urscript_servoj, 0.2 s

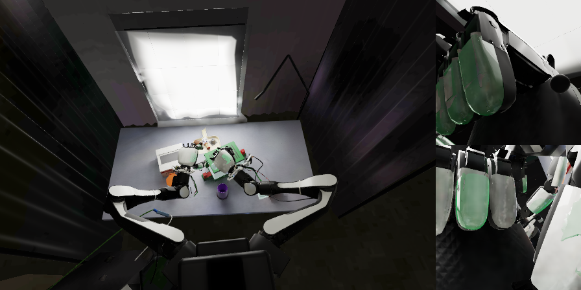R joints -22 -52 23 -130 -43 12, 404 -57 256, 34 25 -91, -55 -72 -41, 33, tips 47 100 70, 48 42 73, 23 73 8, 36 71 -7, 49 71 -22. L joints 37 -58 37 137 73 -88, 446 66 217, 38 -79 -49, 83 6 55, 55, tips 25 -113 78, 26 -31 82, 18 -73 13, 35 -70 1, 50 -70 -13. Camera -133 8 1280, 51 -2 -86, -9 -100 -2
servoj([-0.3919, -0.9022, 0.4040, -2.2662, -0.7431, 0.2100]) # right
rq_move(169) # right
set_thumb([0.047, 0.100, 0.070]) # right
set_index([0.048, 0.042, 0.073]) # right
set_middle([0.023, 0.073, 0.008]) # right
set_ring([0.036, 0.071, -0.007]) # right
set_little([0.049, 0.071, -0.022]) # right
servoj([0.6533, -1.0147, 0.6489, 2.3926, 1.2756, -1.5443]) # left
rq_move(108) # left
set_thumb([0.025, -0.113, 0.078]) # left
set_index([0.026, -0.031, 0.082]) # left
set_middle([0.018, -0.073, 0.013]) # left
set_ring([0.035, -0.070, 0.001]) # left
set_little([0.050, -0.070, -0.013]) # left

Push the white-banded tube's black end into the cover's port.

servoj([-0.4012, -0.9062, 0.4434, -2.2959, -0.7690, 0.2773]) # right
rq_move(255) # right
set_thumb([0.047, 0.101, 0.070]) # right
rq_move(94) # left
set_index([0.026, -0.032, 0.082]) # left
